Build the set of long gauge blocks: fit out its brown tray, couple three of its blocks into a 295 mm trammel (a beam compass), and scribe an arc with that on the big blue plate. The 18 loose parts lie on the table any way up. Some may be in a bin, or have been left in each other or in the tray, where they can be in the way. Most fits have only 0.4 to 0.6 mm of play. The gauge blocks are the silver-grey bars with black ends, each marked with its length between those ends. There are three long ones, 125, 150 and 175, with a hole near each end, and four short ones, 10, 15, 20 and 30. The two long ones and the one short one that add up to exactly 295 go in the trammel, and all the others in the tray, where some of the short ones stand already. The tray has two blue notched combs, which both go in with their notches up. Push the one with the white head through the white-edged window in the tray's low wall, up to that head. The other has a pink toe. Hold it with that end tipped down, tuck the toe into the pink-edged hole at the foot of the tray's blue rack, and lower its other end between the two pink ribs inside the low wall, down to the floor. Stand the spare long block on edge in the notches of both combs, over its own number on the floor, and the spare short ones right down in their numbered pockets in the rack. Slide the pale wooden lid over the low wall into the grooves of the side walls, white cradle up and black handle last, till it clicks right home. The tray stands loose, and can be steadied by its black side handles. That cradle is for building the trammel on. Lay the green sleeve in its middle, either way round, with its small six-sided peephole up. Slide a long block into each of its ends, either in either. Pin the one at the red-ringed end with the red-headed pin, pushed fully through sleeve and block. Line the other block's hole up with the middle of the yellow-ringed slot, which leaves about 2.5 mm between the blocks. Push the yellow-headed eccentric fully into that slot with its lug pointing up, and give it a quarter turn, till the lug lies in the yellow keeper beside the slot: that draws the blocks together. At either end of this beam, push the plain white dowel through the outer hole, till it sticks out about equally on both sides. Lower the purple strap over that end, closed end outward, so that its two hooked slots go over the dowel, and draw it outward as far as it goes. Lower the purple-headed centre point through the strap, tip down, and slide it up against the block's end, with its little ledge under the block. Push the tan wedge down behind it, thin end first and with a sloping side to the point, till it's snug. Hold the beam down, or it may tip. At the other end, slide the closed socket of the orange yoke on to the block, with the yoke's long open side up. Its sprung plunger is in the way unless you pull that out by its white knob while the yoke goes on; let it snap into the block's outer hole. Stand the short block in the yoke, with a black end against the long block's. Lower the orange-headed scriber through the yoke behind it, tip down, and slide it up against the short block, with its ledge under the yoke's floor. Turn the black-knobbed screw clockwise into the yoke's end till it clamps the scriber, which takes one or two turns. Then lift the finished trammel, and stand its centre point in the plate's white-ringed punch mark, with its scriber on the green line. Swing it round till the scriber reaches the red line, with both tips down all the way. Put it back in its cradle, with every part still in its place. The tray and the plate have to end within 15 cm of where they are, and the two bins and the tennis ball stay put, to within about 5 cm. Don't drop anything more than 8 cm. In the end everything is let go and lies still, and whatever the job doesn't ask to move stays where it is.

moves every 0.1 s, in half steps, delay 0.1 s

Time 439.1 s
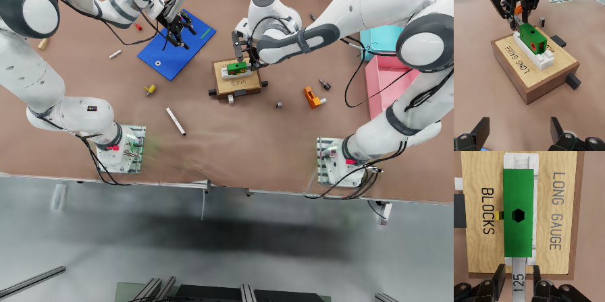C577 R535732399502600500480500598034e621604339 L468721421564573475464500407073e389599349

R581488513494502536500
R593486516496502534500
R583486509498502528500
R550490499499502516500
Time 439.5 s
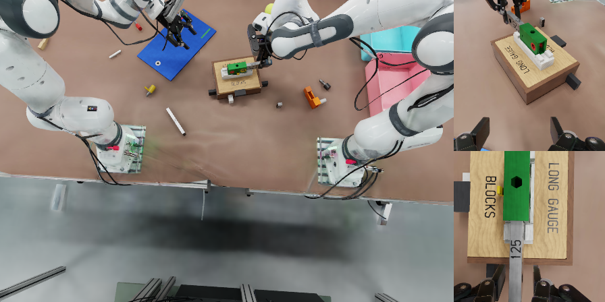C577 R545731402483599496481501598034e627600335 L468721421564573475464500407073e389599349

R530490494501502514500
R516490495499502514500
R514490497499500514500
R516490501499500512500
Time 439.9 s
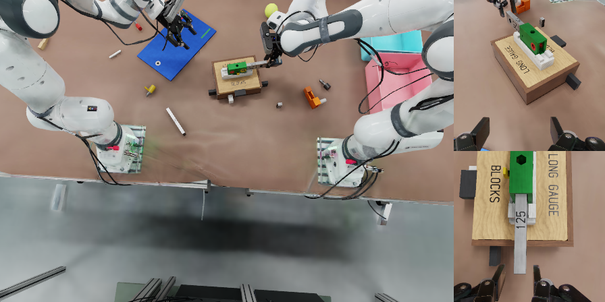C577 R552730402475597495481500598034e630597330 L468721421564573475464500407073e389599349

R514492503499500512500
R510490503499500512500
R510490503499500510500
R508490504499500510500
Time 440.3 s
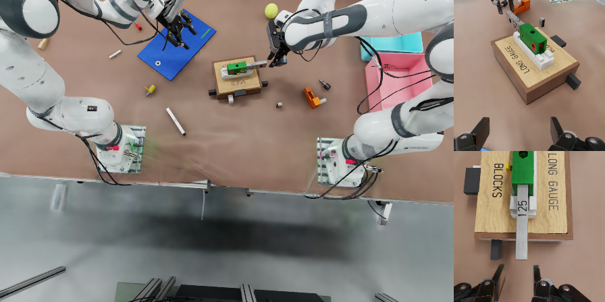C577 R555730402470595494481500598034e632596328 L468721421564573475464500407073e389599349

R504490502498500508500
R496492498
R492492498
R488492497
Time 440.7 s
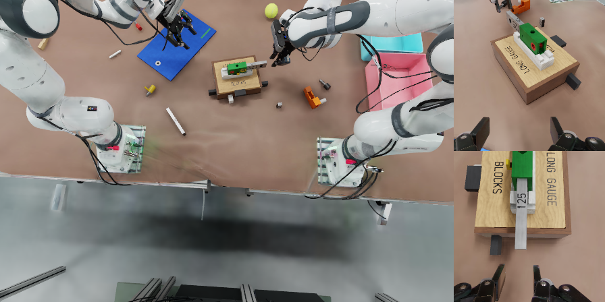C577 R558730403467594494481500598034e632596327 L468721421564573475464500407073e389599349

R488490497
R488490497
R490492499
R492494500
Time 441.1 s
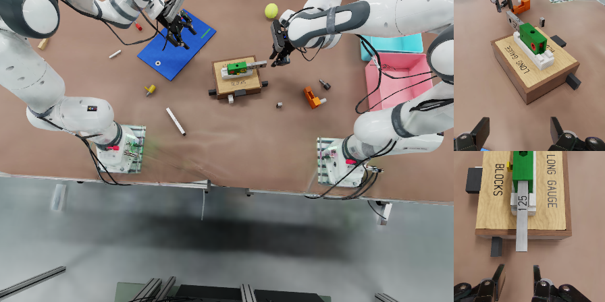C577 R557729402466594494481500598034e632596327 L468721421564573475464500407073e389599349

R494496500
R496498500
R496498500
R496498500
R496498500
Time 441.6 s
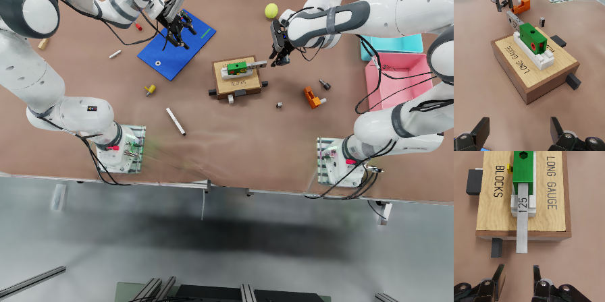C577 R557729402466594494481500598034e632596327 L468721421564573475464500407073e389599349

R496498502
hold
hold
hold
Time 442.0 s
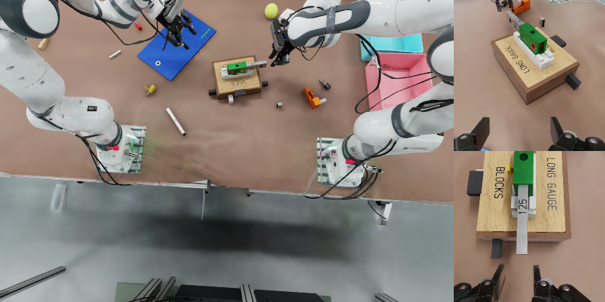C577 R556729402466594494481500598034e632596327 L468721421564573475464500407073e389599349

hold
hold
R498502500500500500469
R496502500500500500469
R492502498500500500471
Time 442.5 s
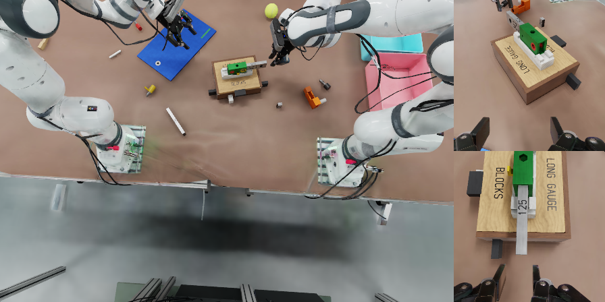C577 R556728402466594494481500598025e632596327 L468721421564573475464500407073e389599349

R492502500500500500485
R490502501
R490502503
R488504503
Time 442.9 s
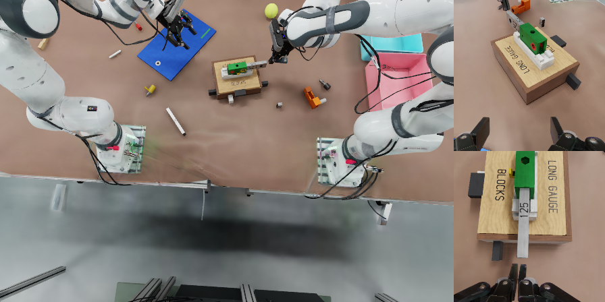C577 R555728402466594493480500598003e632596327 L468721421564573475464500407073e389599349

R488504503
R488506503
R490506503
R490506503
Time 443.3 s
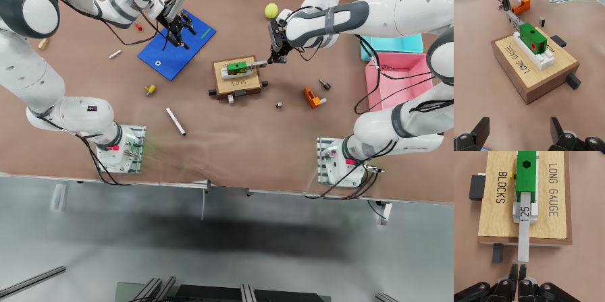C577 R554728401466594493479499598003e631596327 L468721421564573475464500407073e389599349

R490506505
R490508505
R490508505
R490508505
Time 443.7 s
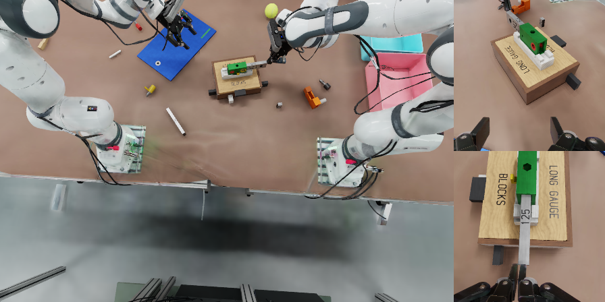C577 R553728401466594493479499598003e631596326 L468721421564573475464500407073e389599349

R490508507
R490508507
R490510505
R490510505
R492510504
R492510504
R492510504
R492510504
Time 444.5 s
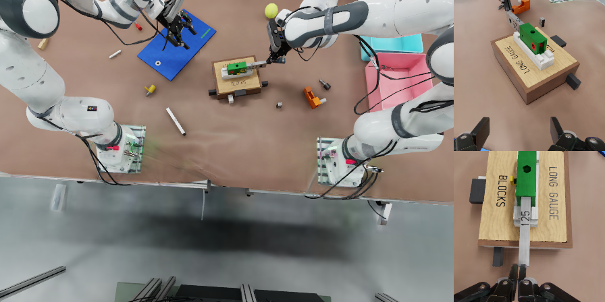C577 R553727401466594493480500598003e631596327 L468721421564573475464500407073e389599349

R492510504
R492510504
R492510504
R492508502
